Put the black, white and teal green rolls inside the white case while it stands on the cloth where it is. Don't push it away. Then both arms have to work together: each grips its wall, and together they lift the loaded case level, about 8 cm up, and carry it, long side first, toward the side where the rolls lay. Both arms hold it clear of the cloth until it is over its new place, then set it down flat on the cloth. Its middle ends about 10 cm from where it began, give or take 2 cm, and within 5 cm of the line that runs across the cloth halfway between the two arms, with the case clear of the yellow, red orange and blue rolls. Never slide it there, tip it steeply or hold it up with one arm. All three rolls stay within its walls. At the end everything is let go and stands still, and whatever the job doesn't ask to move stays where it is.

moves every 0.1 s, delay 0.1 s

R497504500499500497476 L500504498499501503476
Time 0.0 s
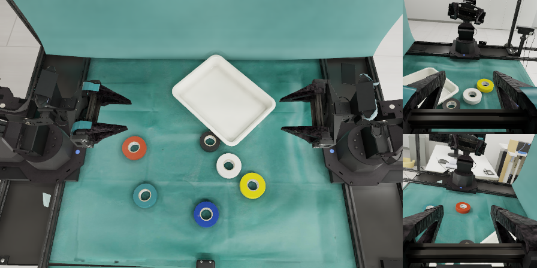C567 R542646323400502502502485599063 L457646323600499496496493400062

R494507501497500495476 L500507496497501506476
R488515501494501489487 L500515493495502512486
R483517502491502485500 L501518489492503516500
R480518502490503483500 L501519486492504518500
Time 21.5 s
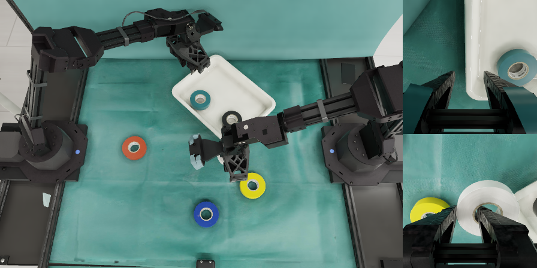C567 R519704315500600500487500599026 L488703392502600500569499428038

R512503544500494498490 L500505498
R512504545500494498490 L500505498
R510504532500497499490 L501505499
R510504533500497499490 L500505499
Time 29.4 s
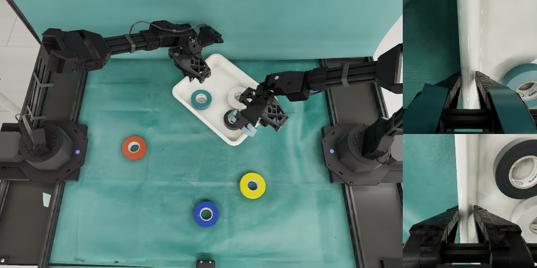C567 R544710349504600499430503571016 L488712390500600498570498428015

R496458502 L499451507
R496464502 L499457507
R496476502 L499470505
R497485502 L499478506
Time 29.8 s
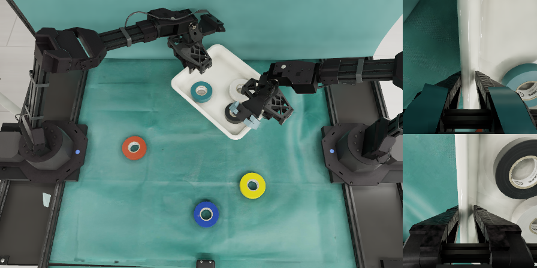C567 R544699349504600499430503571016 L488701390499600497569499428015

R496490502 L499484505
R496492502 L499485506502500498490
R496493502 L499485506502500498490
R496492502 L499486505503500498490
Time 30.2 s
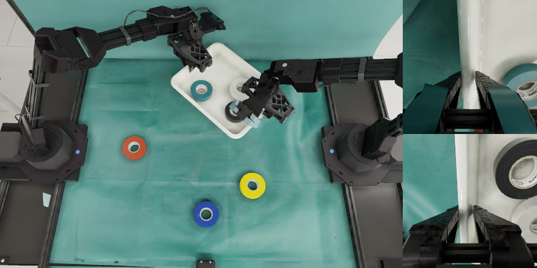C567 R544698349504600499430503571016 L488699390499600497569499428015

R497494502 L499488504
R498496501 L500491503
R498498500 L500496501
L500497501
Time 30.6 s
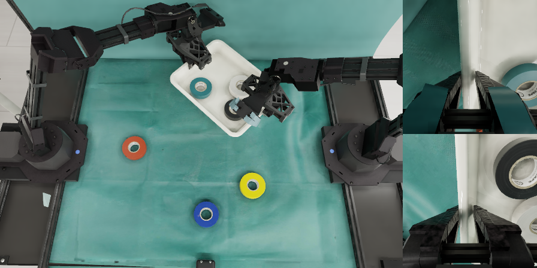C567 R543696350503600500430502572016 L488697391500600499569499428015

hold
hold
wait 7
R498501496 L498501495
R496501492 L496501491
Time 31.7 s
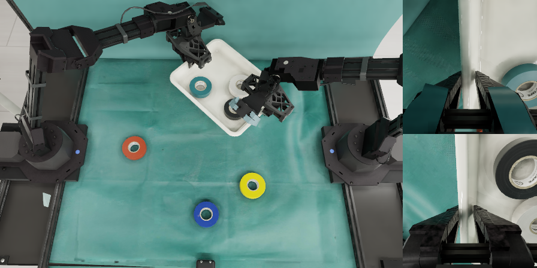C567 R543696350502600500431501572016 L488696392501600500569499428015

R491501480 L491501480
R487501469 L487502470
R483502462 L483504463
R483502460 L482504460
